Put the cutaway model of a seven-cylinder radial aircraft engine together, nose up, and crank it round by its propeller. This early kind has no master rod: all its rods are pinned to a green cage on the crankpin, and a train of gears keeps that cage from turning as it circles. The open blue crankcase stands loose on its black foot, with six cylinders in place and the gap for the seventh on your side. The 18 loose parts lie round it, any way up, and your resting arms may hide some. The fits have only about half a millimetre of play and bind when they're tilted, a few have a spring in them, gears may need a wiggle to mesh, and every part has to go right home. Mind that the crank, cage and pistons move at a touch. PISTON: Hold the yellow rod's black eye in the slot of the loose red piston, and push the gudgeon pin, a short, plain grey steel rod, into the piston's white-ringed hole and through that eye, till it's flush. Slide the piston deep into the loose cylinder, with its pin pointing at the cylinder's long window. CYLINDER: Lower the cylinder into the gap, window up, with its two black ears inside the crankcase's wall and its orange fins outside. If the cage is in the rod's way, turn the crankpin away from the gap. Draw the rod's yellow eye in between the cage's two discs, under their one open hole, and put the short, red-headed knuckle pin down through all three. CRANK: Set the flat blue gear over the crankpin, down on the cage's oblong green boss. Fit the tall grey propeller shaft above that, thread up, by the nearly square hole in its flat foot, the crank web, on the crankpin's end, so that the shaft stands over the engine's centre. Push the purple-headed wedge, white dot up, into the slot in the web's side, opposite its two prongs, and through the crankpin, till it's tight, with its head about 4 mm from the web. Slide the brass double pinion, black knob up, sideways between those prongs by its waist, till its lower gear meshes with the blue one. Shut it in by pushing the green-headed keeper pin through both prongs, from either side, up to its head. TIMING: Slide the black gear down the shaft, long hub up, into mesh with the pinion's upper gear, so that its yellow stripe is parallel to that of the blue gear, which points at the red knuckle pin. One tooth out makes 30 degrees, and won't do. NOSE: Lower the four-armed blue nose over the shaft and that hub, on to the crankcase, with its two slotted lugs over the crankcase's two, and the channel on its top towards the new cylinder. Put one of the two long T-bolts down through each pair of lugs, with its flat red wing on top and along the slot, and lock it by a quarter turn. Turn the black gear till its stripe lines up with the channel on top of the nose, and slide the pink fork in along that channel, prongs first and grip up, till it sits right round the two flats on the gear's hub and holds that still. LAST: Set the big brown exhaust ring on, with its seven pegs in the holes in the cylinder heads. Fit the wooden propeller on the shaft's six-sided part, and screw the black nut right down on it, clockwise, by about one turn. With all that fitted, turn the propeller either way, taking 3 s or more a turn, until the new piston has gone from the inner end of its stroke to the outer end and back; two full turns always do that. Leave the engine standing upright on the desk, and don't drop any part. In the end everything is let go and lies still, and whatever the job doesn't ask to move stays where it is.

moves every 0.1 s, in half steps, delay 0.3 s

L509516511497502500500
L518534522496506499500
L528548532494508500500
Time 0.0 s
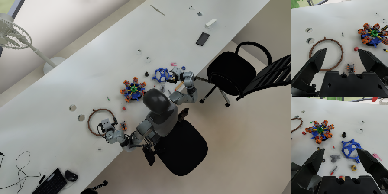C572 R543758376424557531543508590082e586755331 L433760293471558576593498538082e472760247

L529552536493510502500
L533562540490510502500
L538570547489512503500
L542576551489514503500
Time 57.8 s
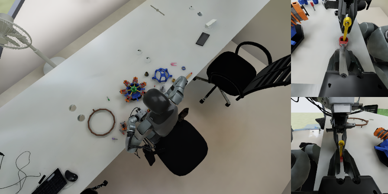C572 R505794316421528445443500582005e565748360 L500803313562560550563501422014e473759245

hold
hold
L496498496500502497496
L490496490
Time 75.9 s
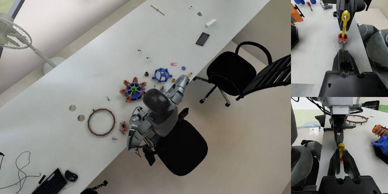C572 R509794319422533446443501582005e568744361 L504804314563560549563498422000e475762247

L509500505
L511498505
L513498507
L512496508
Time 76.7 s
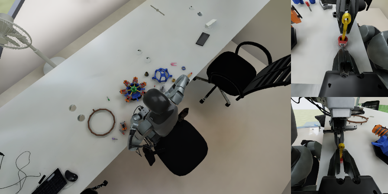C572 R509794319422533446443501582005e568744361 L506804316563561549563498422000e475763249

L513496507
L513496507
L509496505
L507494504
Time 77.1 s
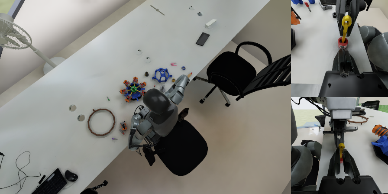C572 R509794319422533446443501582005e568744361 L508805317562561549563498422000e476764249

L506494503
L504494501
L504494501
L504494501
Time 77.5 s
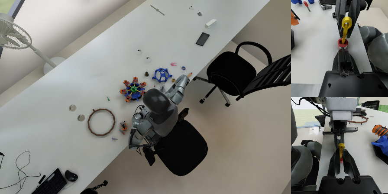C572 R509794319422533446443501582005e568744361 L508805317562561549563498422000e476765250

L504496501
L504496501
L503496500
L503498500
hold
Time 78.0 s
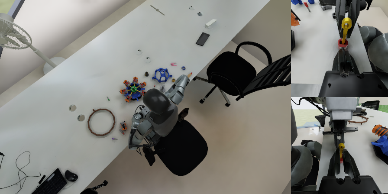C572 R509794319422533446443501582005e568744361 L508805318562561549563499422000e476765250

hold
L500500500
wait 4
L491500495
L486498489
L484498490
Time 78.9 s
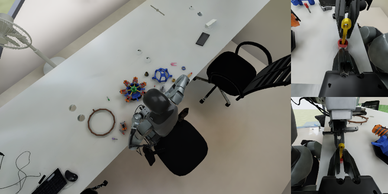C572 R509794319422533446443501582005e568744361 L508805318562561549563499422000e476765250

L480502489494498503514
L478504488494498503511
L481504488494498503508
L483504489494496503513
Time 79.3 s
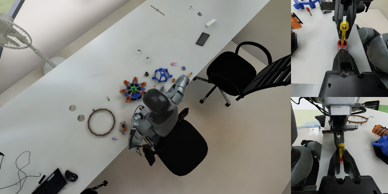C572 R509794319422533446443501582005e568744361 L508803317564559550562500421003e476764249

L480504489494496503513
L478502488496498504508
L478502488496498504500
L483504489494498503500
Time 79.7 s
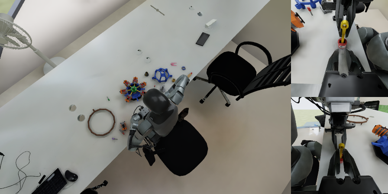C572 R509794319422533446443501582005e568744361 L506802316564559550562499422023e475762248

L486504492494498503500
L489506495494498503500
L489508495494498503500
L489510495494498503500
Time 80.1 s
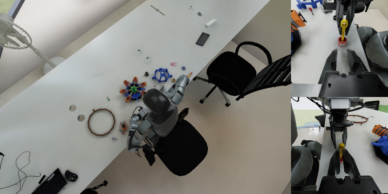C572 R509794319422533446443501582005e568744361 L505801315564559550562500422024e475761247

L489510495494498503500
L490510496494498503500
L493506496
L496504499
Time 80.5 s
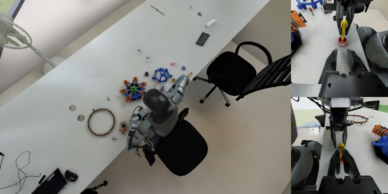C572 R509794319422533446443501582005e568744361 L504801314563559550562499422024e474761247

hold
hold
hold
hold
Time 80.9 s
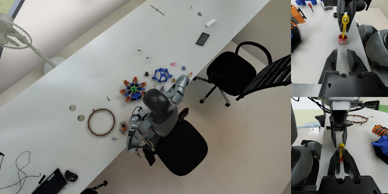C572 R509794319422533446443501582005e568744361 L504802314562561549563499422024e474760246

L488482492504510510500
L477464484506522520500
L467448480511532527500
L467442482511536527500
L463446478512540531500
L460450475513546532500
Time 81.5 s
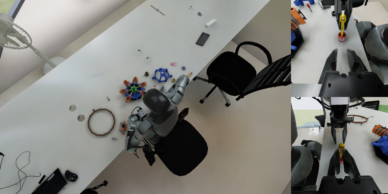C572 R509794319422533446443501582005e568744361 L500798311561566544554505416024e470756246

L453458471515552536500
L448464470517554541500
L454476476512542534508
L466486484511530527508
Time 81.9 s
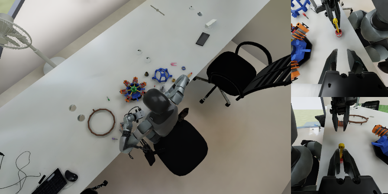C572 R509794319422533446443501582005e568744361 L493790306558575532528518406024e464747245

L480494495506516514520
L486498498503508508516
L487500499502504507521
L486500498503506508513
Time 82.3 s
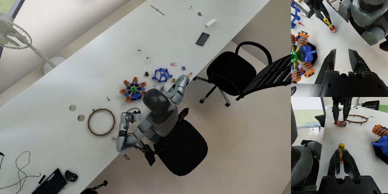C572 R509794319422533446443501582005e568744361 L487787303552582524504526404038e462741245

L469498487506522522507
L451496476509538534500
L438498466511552544500
L434500465512556545500
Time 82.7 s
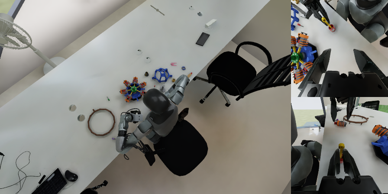C572 R509794319422533446443501582005e568744361 L486786302550584523498528404058e462739245

L431504465514558546500
L431508465515558548500
L431512468515558548500
L429514468515558548500
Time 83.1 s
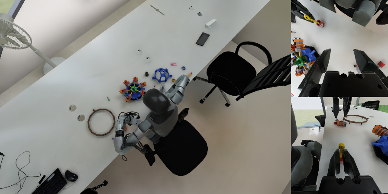C572 R509794319422533446443501582005e568744361 L476787295534593515461528412058e462734244

L433518472514554544500
L437522468509548542500
L448522473505538535500
L456520474502530530500
